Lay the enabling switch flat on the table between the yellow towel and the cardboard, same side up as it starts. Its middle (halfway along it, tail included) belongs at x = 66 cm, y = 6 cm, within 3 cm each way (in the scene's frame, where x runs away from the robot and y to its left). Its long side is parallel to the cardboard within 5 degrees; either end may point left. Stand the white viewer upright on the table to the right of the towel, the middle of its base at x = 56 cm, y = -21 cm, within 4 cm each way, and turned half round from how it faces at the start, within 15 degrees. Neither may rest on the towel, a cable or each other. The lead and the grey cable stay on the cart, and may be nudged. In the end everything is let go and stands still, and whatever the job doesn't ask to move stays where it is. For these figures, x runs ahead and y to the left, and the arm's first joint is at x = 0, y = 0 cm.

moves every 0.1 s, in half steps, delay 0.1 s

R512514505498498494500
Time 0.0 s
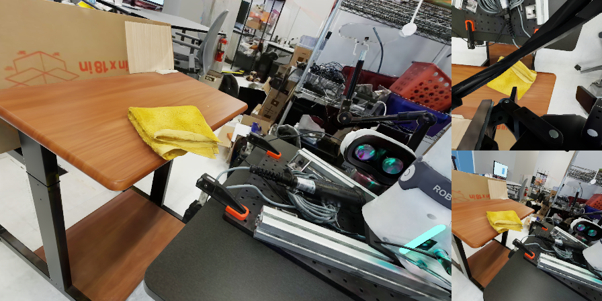C531 R522492325486599508467503405088e650410303

R521528509497496488500
R538548516492492479500
R550562523490488474500
R556570528489486470500
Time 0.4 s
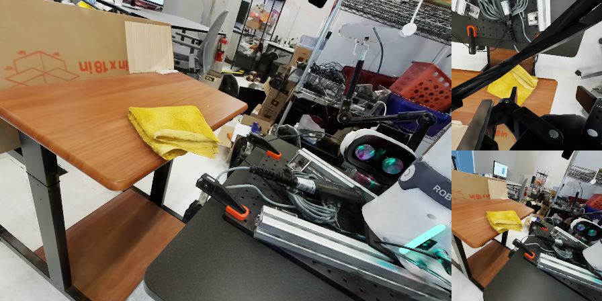C531 R527497326493600505470503405088e648409304

R557574532489486468500
R557574532490486465500
R557574534490486465500
R558574536492486465500
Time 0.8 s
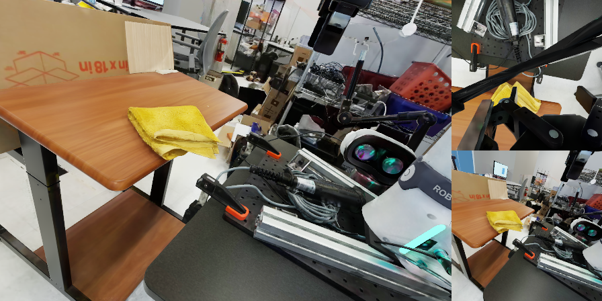C531 R535507329507600500476502403088e643406306

R556572538492488465500
R556572538492488465500
R558572538492488465500
R558572538492488465500
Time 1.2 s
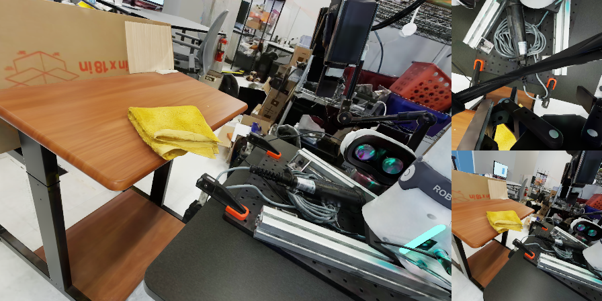C531 R544519333523597497482502402088e634401309

R558574538492488465500
R556574536493488467500
R555576534495488468500
R550578532494490473500
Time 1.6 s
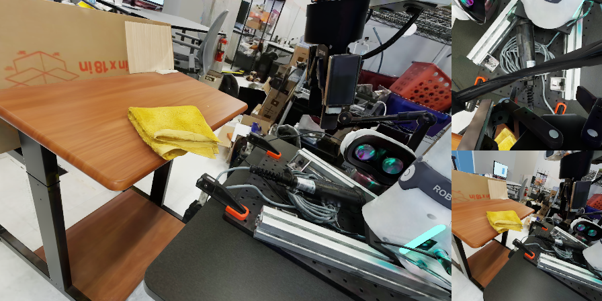C531 R554531337542591496488501401088e619397313

R545574529496492478500
R534560526498494484500
R529552521497494488500
R524544518498496492500
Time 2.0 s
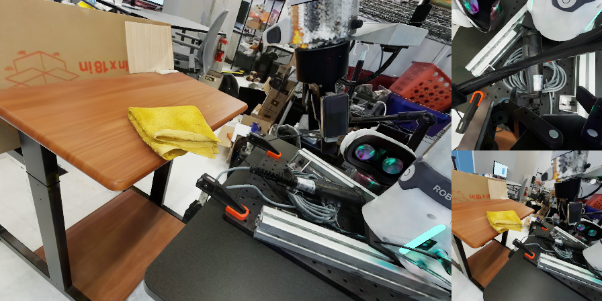C531 R560539339550586496492501400088e608396316

R519538517498496494500
R517532516
R515528517
R511520516
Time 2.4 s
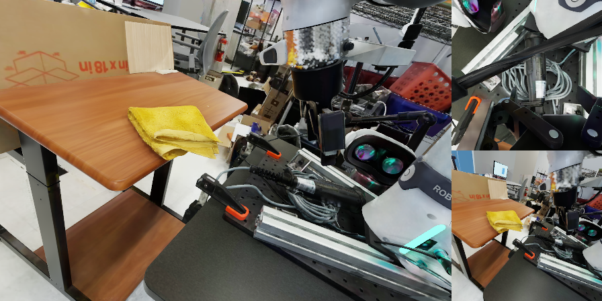C531 R564544339554584496493500400088e602396319

R508518514
R508518514500500500500
R510518514
R512520513
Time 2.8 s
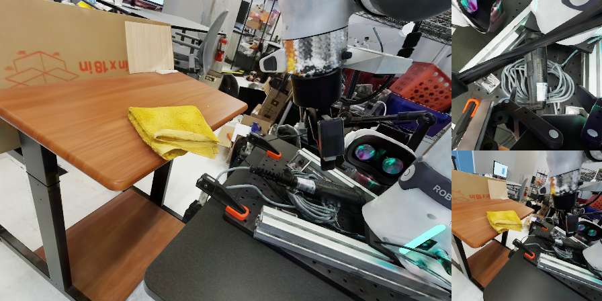C531 R565546339554584496494500400088e600396320

R508518514
R506512513
R502508514
R502506514
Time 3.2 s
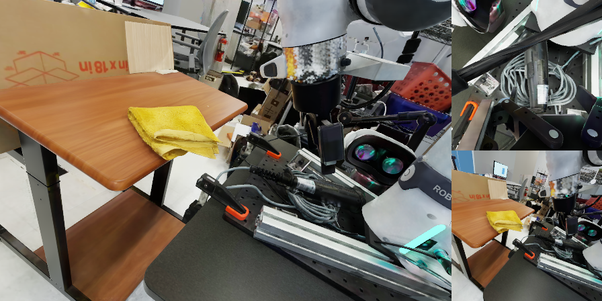C531 R566548339555584496494499400088e599396320

R500504515
R502504514
R501504510
R502504506
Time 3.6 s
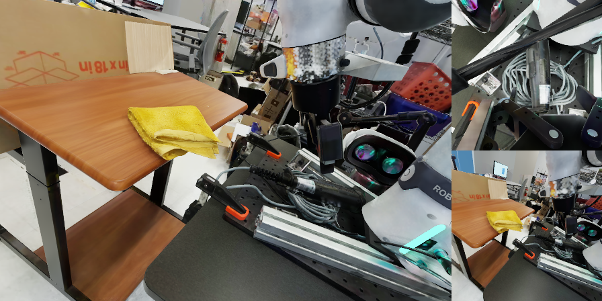C531 R566548341554584496493500400088e598396321

hold
hold
hold
hold
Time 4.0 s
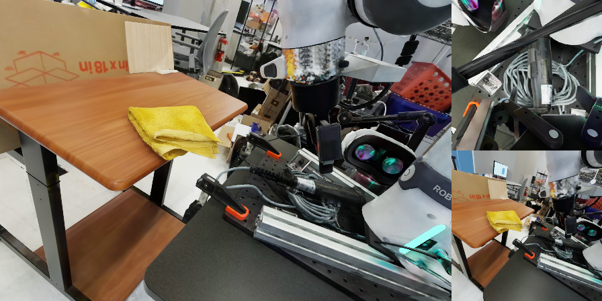C531 R566549341554584496493500400088e598396321

hold
R506512500
R515526500
R525546499
R532556497
R531552498
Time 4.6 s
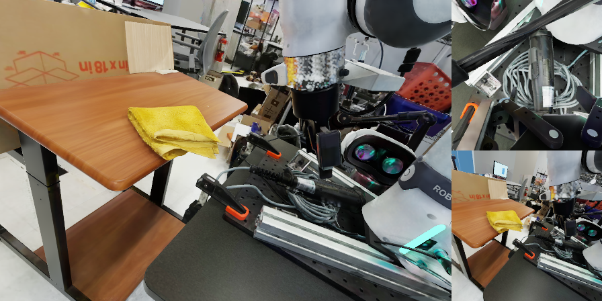C531 R569554341553585497495499400088e595397323

R526546497
R520538498
R516532500
R514526498
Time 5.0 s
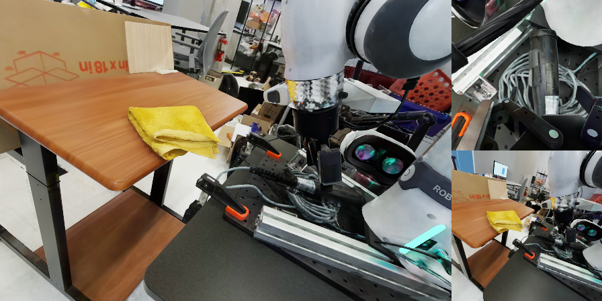C531 R573560341554584496495499400088e589398326

R512522499
R508514500
R508514500
R508514500
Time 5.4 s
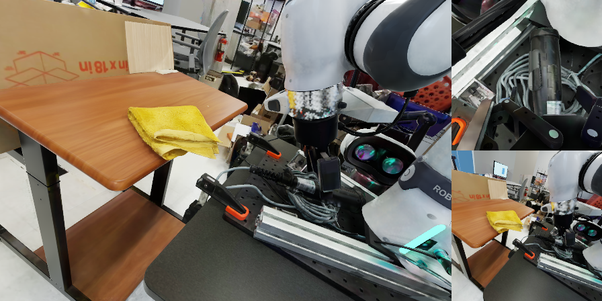C531 R574562341554584496495498400088e585399328

R511516501
R510514499
R508510500
R504506501
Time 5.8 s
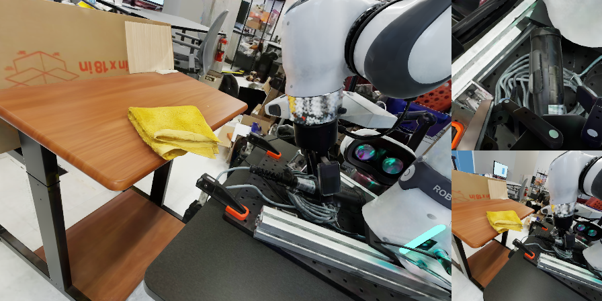C531 R575565341554584496495498400088e583400329

hold
hold
hold
hold
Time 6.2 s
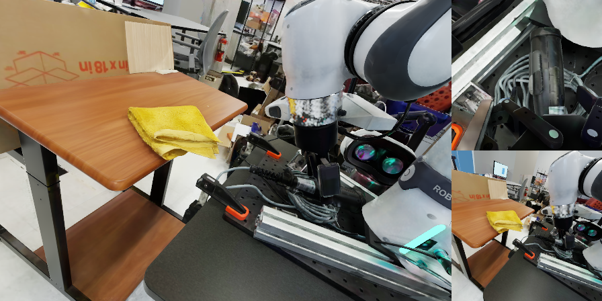C531 R576565341554584496495499400088e582400329

hold
hold
R500500500500500500460
R500500500499500498460
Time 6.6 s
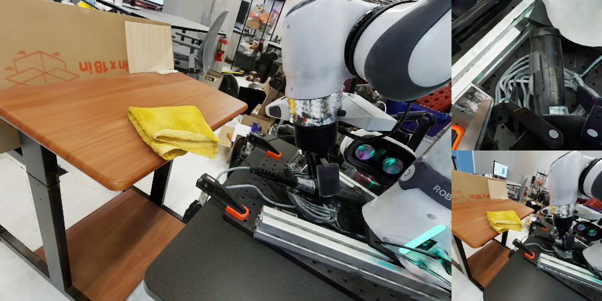C531 R576565341554584496493500400085e582400329

R500498500499500498460
R500498500500500500460
R500498500500500500460
R500498500500500500460
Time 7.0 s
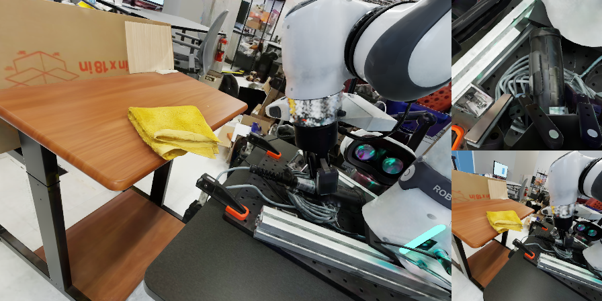C531 R576565341554584496493500400053e582400330

R500482500500500500460
R500464500500500500460
R498436501500500500460
R496410499
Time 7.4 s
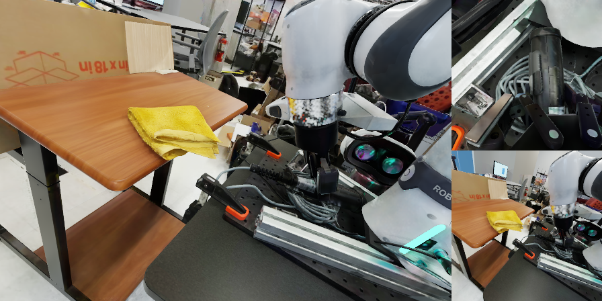C531 R576563341555583496493500400052e586399328

R484394500501502502490
R473388499501506502490
R452398501499514504490
R436412501499520504490
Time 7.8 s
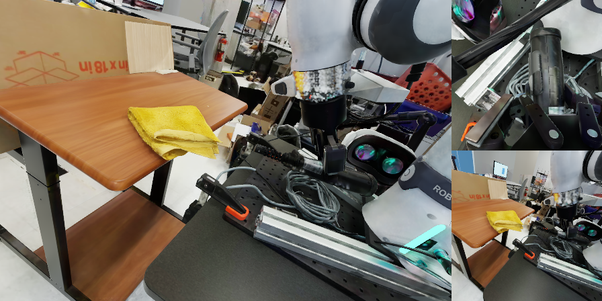C531 R574551343555583495487502401052e597396322

R420438504497526503490
R413456508496532501490
R408474511495538497490
R404484514495542495490
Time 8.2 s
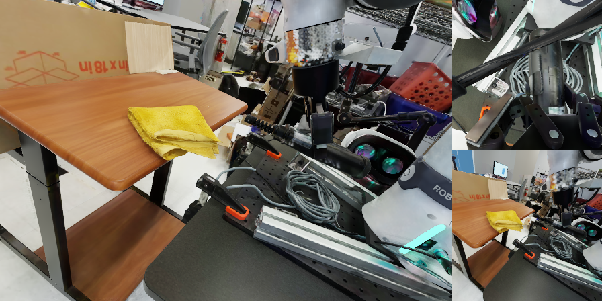C531 R562543346550586488473503404052e600396321

R402492515494542493490
R400496516492542494490
R398496514492542494490
R397494512492542494490
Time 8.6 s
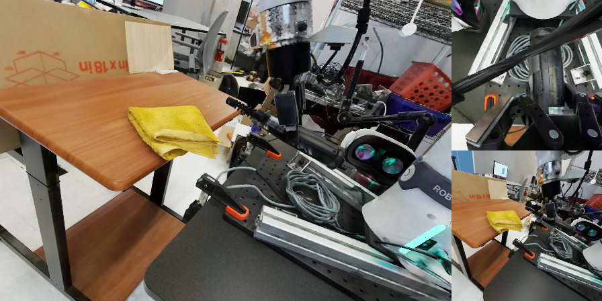C531 R549543350547586477453502412052e591398327

R396492513492540494490
R395490511492540494490
R393490511493540496490
R393490509493540496490
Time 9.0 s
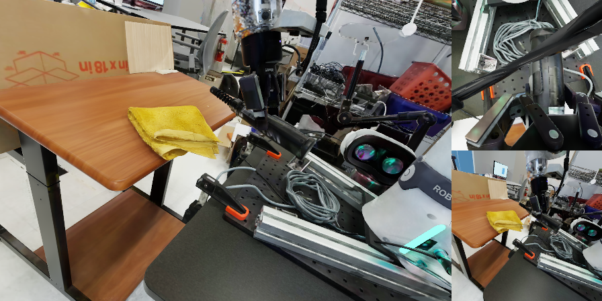C531 R537543354542585469438502421052e582400332

R393488509493540496490
R392488508493540496490
R392486508493540496490
R390486508491540496490
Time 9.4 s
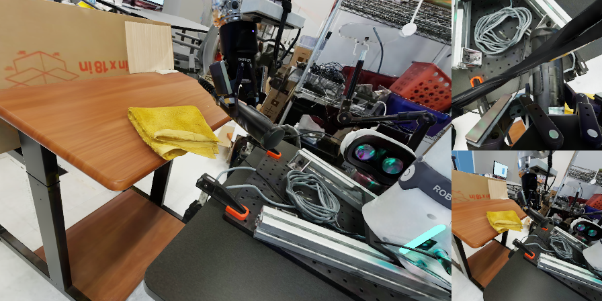C531 R522543358534585460421503438052e574405338

R390486506491540498490
R390484506491540498490
R389484504491540498490
R389482504491540498490
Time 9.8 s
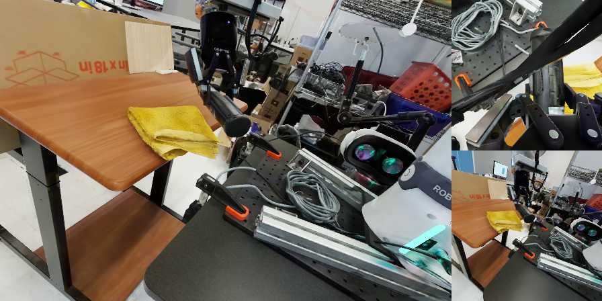C531 R510544362526585455411503454052e569408341

R387482505491540498490
R387482503489540499490
R385480503490538501490
R385480503490538501490
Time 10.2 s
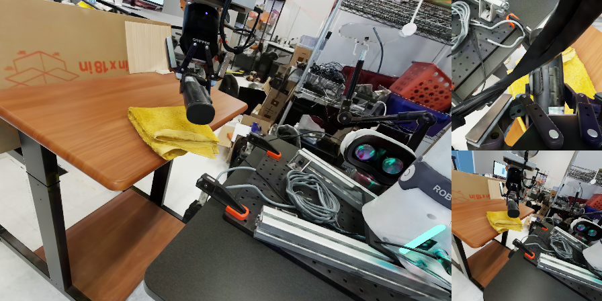C531 R494544367515585450403503476052e563413345

R385480503490538501490
R384480501490538501490
R384480501490538501490
R382478502490538501490
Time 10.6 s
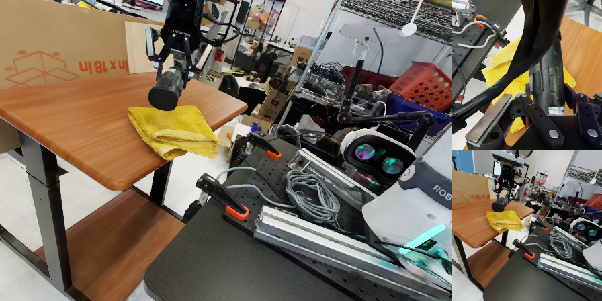C531 R483543370506585448400503494052e559417348

R381480505490540503490
R379480505492540502490
R379486505493538504490
R379492505493538504490
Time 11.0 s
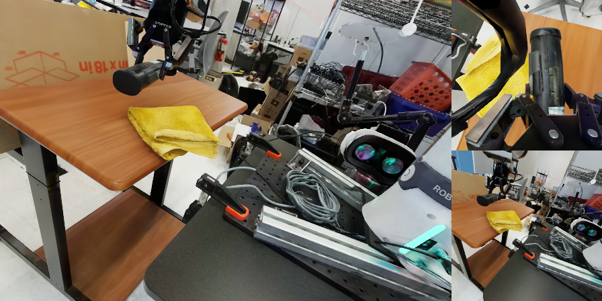C531 R469543374495584447401504515052e555422351

R385510499493534504490
R396522494493530504490
R413522485493522504490
R428522479493514504490
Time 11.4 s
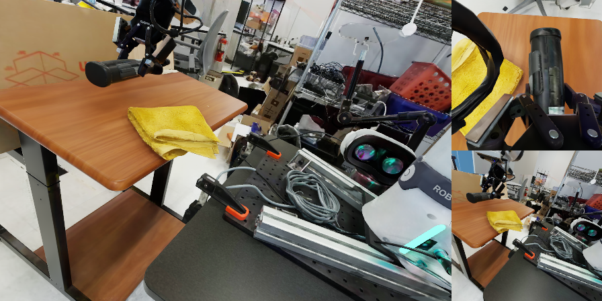C531 R457548379485584448406504534052e550429353

R439518474495508505490
R445512474495506505490
R448508471495504505490
R452502470493504506490
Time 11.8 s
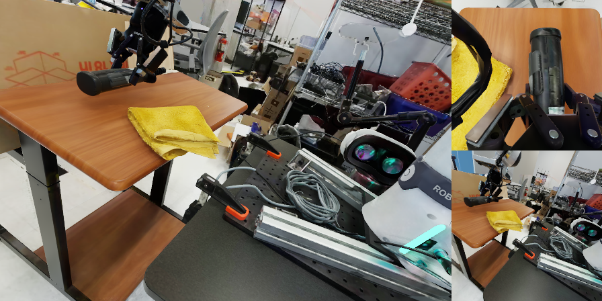C531 R455554380483584449407504537052e547433354

R454494469493502506490
R458492468493502506490
R458492468493500506490
R460494468493500506490
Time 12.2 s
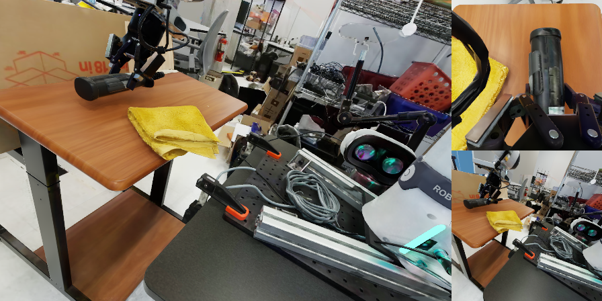C531 R454556380483584449408505538052e546435355

R460496468496500507490
R460492470496500507490
R462486467494500508490
R462480467494500508490
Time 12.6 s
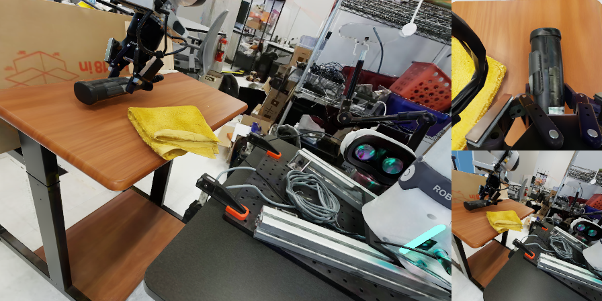C531 R454558380483585449408505539052e546436355

R462476467494500508490
R464476469494498508490
R464476467493498506490
R471480471495498505490
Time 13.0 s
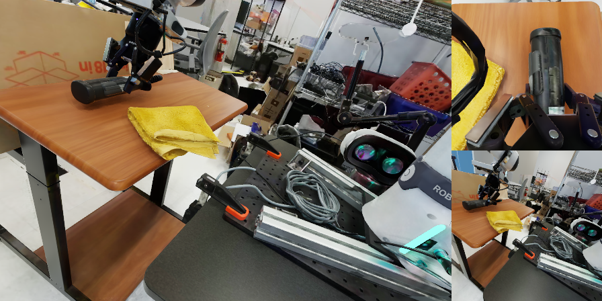C531 R451557379481584448408503539052e545437355

R482488480
R495494489
R501498498
R504498501
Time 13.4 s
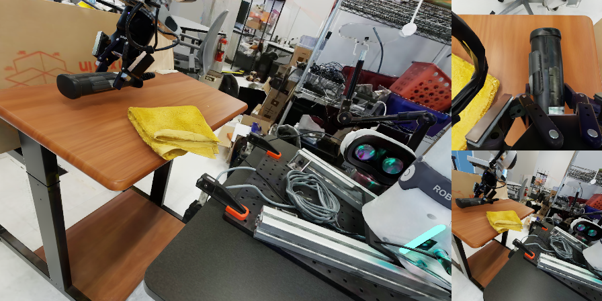C531 R448556376480583448408502539052e545437354

R505500503
R505500505
R504500505
R504500505
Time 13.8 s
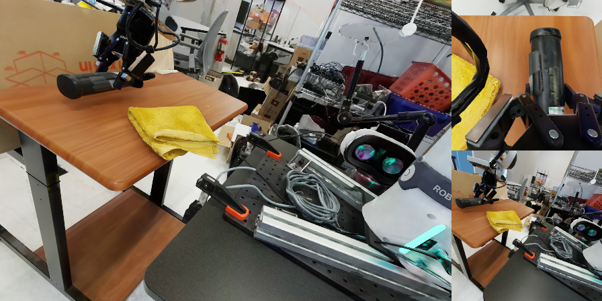C531 R449556376480583447408503538052e545437354

hold
hold
hold
hold
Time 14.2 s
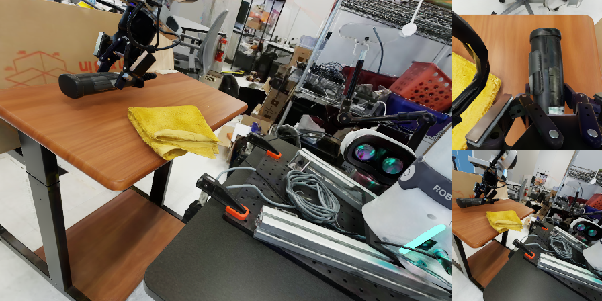C531 R449556376480583447408503539052e545437354

hold
R499512498502498501490
R499520496
R497526497505498503490
R495528497505498505490
R493526498505500505490
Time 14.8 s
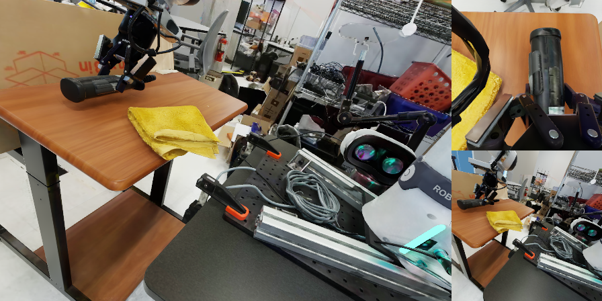C531 R450558376481583447407502537052e544438355

R493526496505500503490
R493520496
R491518496
R491516498
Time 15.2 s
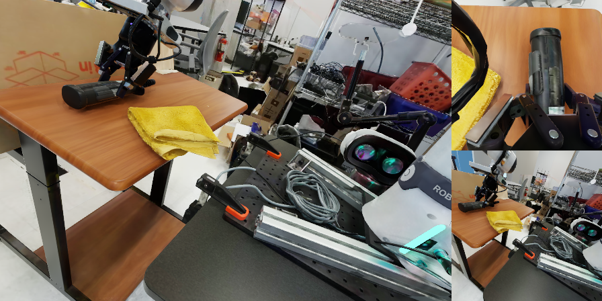C531 R450561376481583447407502536052e544439355

R489512499
R489512499
R489510499505502503536
R491510498505502503536
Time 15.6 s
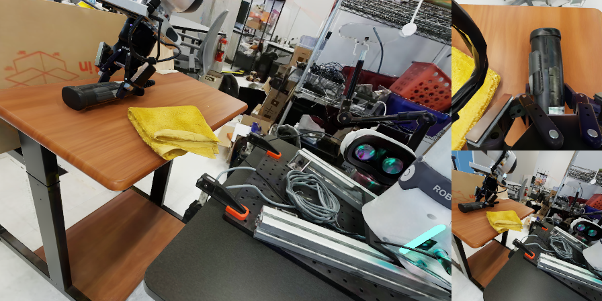C531 R450561376481583447407502536052e544439355

R491510498505502503536
R493512498504502501528
R497512497504502501518
R499510498502502499508
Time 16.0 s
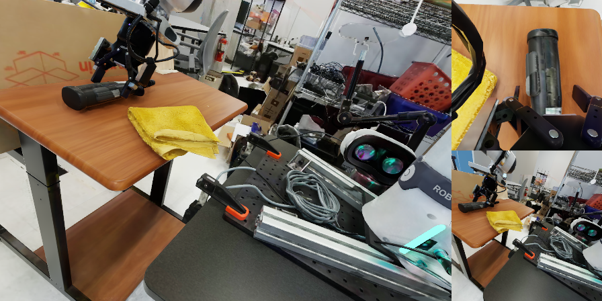C531 R448561376480583448407500537084e544439355

R503506497
R505502496
R504500499
R504498499
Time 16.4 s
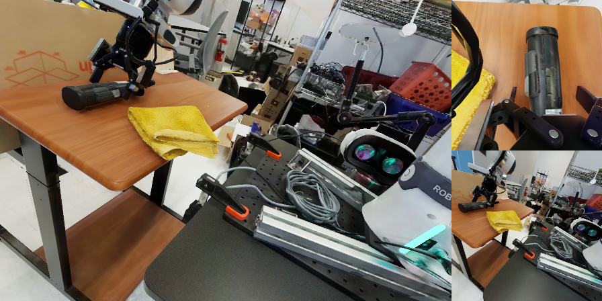C531 R448563376479583449407500537088e543440355

R504498499
R504498499
R504498499
R502496499
R502496499
R502496499
R502496499
R506480507
R509466516
R517444531
R526428540
R538418545
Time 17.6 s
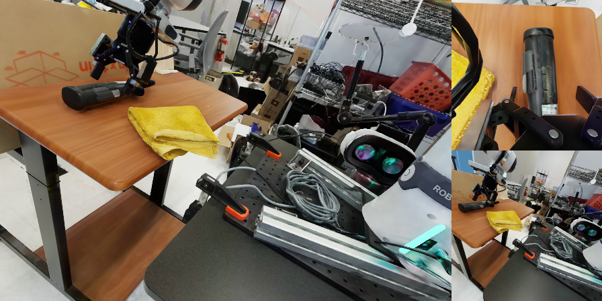C531 R448559378478584450408499538088e544438355

R548416545
R563422540500502494500
R574428535502504493500
R588440523504508491500
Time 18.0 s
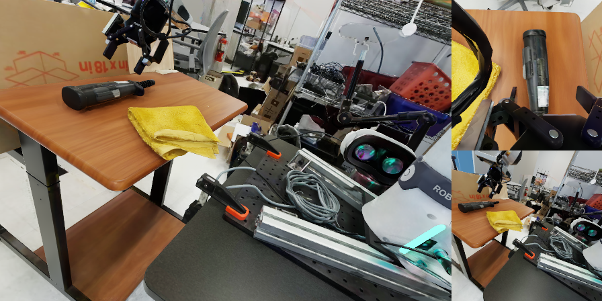C531 R452547386476584450409498540088e549431355

R599448514504510491500
R609462503504512491500
R612472500506516490500
R613480495507518490500
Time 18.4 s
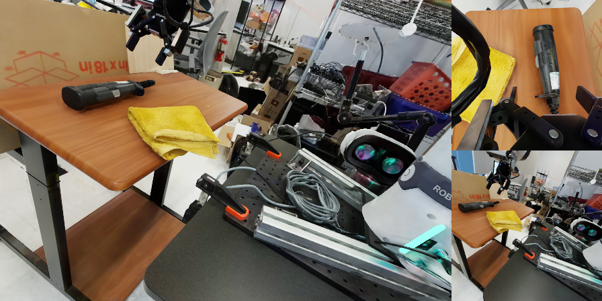C531 R465540389475585454412500547088e557421352

R614482493507520490500
R614482491508520492500
R611482489510520491500
R609480490510520491500
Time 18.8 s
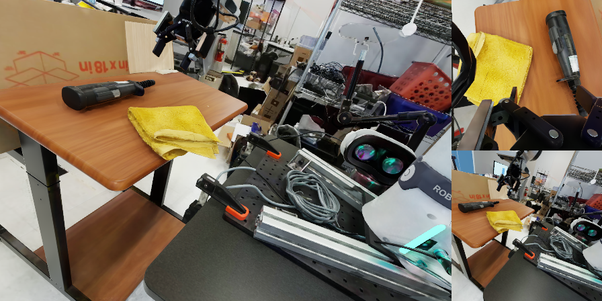C531 R478539389474587459417502556088e565413348

R607480491507518490500
R607478491507518490500
R606478491507518490500
R604478492509520489500
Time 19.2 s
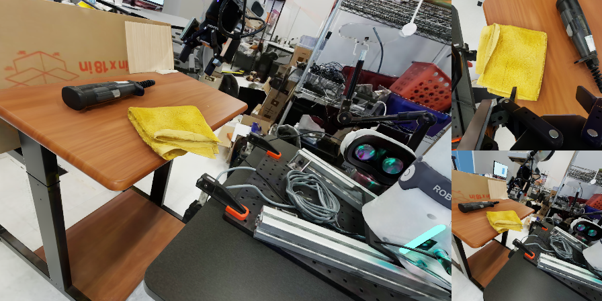C531 R493537388473589464424504565088e574406343

R604478492509520489500
R602478492507518490500
R600478493507518490500
R600478495507518490500
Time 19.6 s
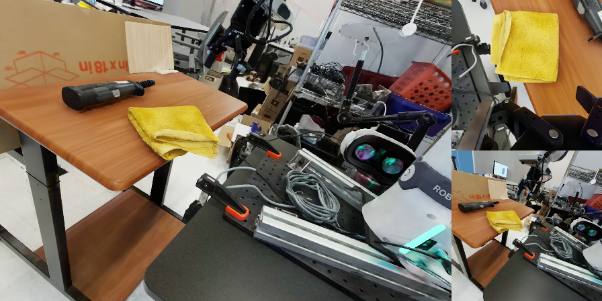C531 R508536387475592469433506574088e584401337

R599478497507520490500
R599476497506520492500
R599476499506520492500
R602474500506520492500
